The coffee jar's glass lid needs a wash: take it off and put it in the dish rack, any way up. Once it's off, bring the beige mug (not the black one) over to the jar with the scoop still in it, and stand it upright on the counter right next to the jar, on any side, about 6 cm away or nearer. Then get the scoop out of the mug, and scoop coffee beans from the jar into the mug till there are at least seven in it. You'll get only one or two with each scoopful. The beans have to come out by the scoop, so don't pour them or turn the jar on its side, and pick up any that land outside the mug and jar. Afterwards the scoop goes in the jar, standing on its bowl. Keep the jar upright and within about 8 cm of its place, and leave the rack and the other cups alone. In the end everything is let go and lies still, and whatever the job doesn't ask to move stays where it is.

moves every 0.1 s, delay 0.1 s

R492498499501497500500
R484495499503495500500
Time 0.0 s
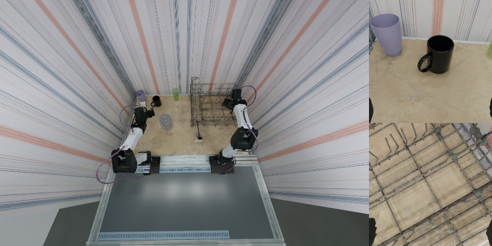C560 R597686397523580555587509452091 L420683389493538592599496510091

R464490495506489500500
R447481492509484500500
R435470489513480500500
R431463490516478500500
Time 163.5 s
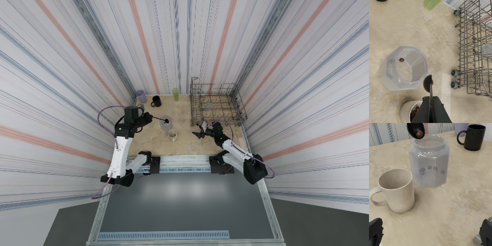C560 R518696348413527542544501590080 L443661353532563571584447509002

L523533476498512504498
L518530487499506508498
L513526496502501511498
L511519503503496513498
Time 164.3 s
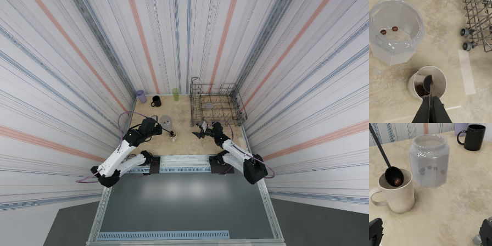C560 R518696348413527542544501590080 L457679341531572562594466492002

L516494506504492517498
L514489504504492517498
L512491501504492518498
L511492500504493518498
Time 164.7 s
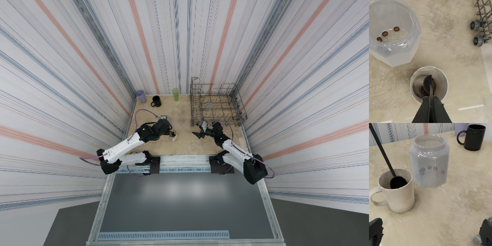C560 R518696348413527542544501590080 L468680342516577562599486491002

L511494499503494519498
L509495499503494519498
L509494498503495519498
L507492497503496518498
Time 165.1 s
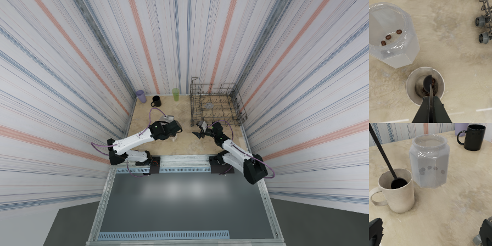C560 R518696348413527542544501590080 L475680342505578563600500491002

L505489497503496517498
L500484497502497513498
L496480496501498510498
L487470497501498503498
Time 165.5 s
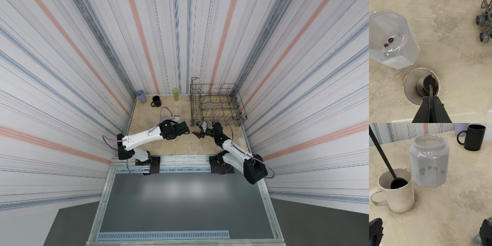C560 R518696348413527542544501590080 L481677341498577563599510491002

L481464497500499499498
L472462498500500497498
L464460499499501495498
L453462502499501496498
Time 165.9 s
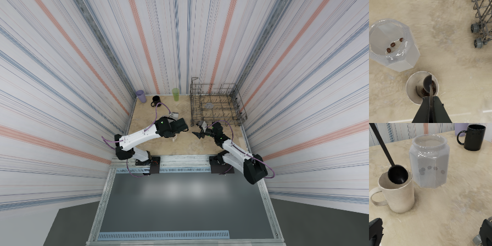C560 R518696348413527542544501590080 L478669342502577564600505492002

L449467503499502498498
L457477502499501500498
L468484500499500501498
L483491497
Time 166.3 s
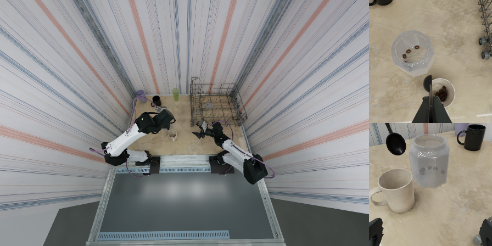C560 R518696348413527542544501590080 L464659345505576565600498495002

L491495496498502503498
L494496494498502502498
L494496495
L494496495
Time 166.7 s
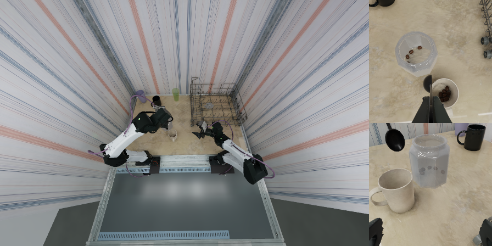C560 R518696348413527542544501590080 L462658345505576565600499494002

L494495495
L494496496
L496498497
L497500498
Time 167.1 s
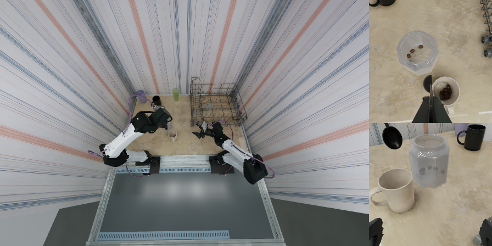C560 R518696348413527542544501590080 L461657345505576564600500493002

hold
hold
hold
hold
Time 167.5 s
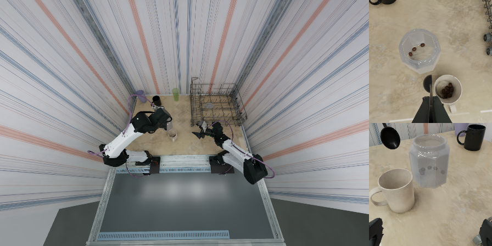C560 R518696348413527542544501590080 L461657344504577564600500493002

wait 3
L502498507500501498498
L502497513500502496498
L496494529501500492498
L494490542502499489498
L489487553503496486498
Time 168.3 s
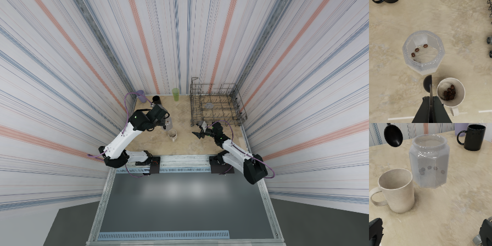C560 R518696348413527542544501590080 L456657349503578562600498498002

L489486558504496486498
L495499556502497489498
L501512552500499491498
L510529541498503494498
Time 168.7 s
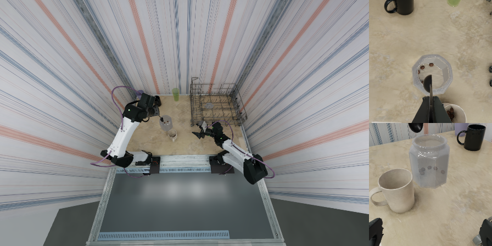C560 R518696348413527542544501590080 L447654363504577564599487510002

L514540534496504497498
L515549527494506496498
L512549525494506494498
L505545522496506490498
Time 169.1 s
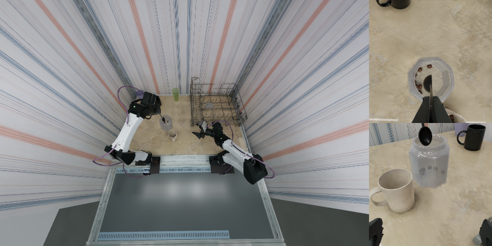C560 R518696348413527542544501590080 L447665370507581559598484510002

L502540520498506488498
L500537518499507486498
L499533517500507485498
L498530514501506485498
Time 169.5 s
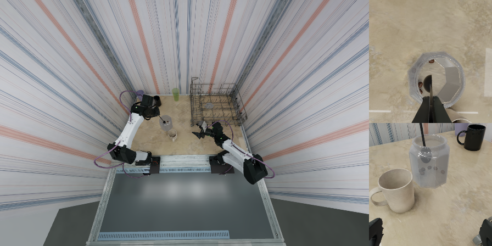C560 R518696348413527542544501590080 L443679373514584552597477512002

L498529513501506485498
L499524509501505488498
L500519507501504492498
L505512507502504495498
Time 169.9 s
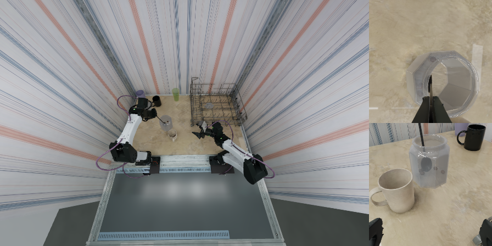C560 R518696348413527542544501590080 L439688375523584549593467513002

L507509506502503496498
L506507505502503497498
L506508505501503497498
L505507504501502497498
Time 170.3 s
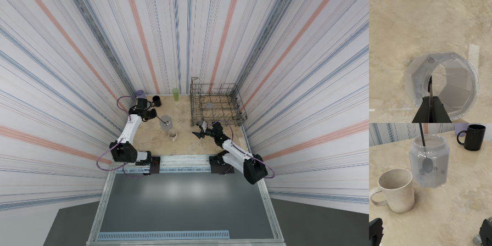C560 R518696348413527542544501590080 L439688376525583550593465512002

L505507504501502498498
L504506503
L503504503
L502502502
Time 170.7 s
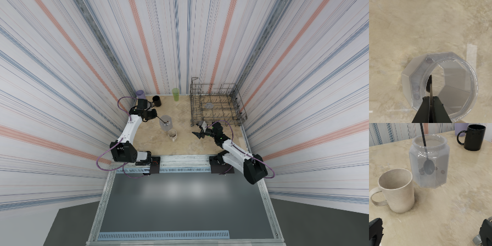C560 R518696348413527542544501590080 L440690376527582550592463511002

L501503501
L501503500
L500503500
L500503500
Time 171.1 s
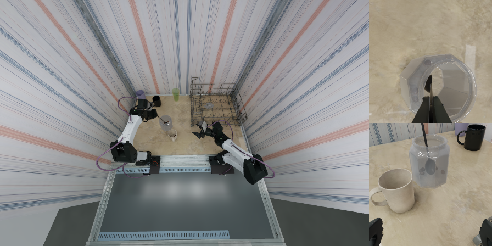C560 R518696348413527542544501590080 L440690377528582551592463510002

L500502500
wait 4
L500501500
L501502500
L501504501
L501507501
L501509502
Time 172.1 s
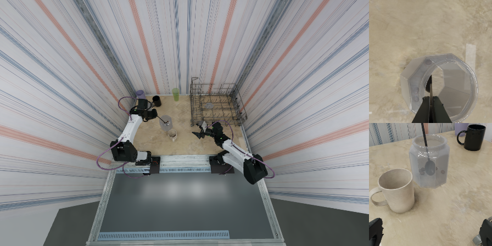C560 R518696348413527542544501590080 L440691377528582550592463510002

L501510502
L500508503
L500507503
L500505503
